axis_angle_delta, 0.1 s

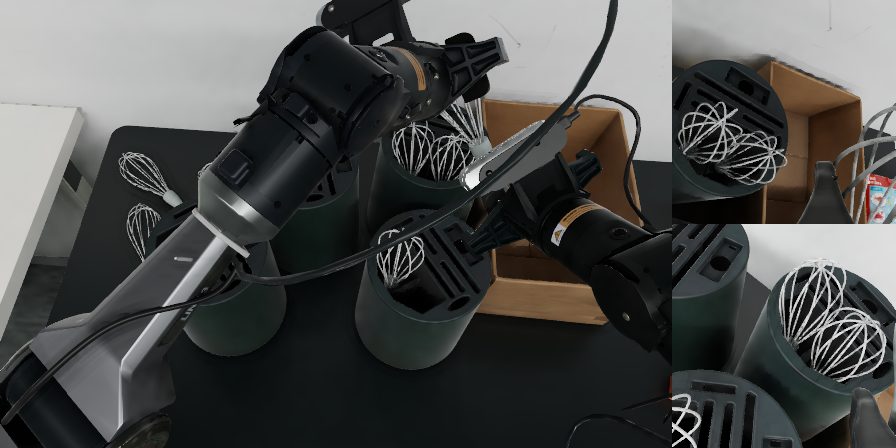R 415 -79 321, 73 35 -59, 59 -76 28, 21. L 460 -12 410, 67 -40 -63, 8 -80 59, 49. Camera 86 44 800, 47 6 -88, 13 -99 0

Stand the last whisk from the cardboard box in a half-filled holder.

right position: 0.1 -0.2 -0.1; rotation: 0.67 0.00 -0.74 0.7; gripper: 4.4
left gripper: 4.3
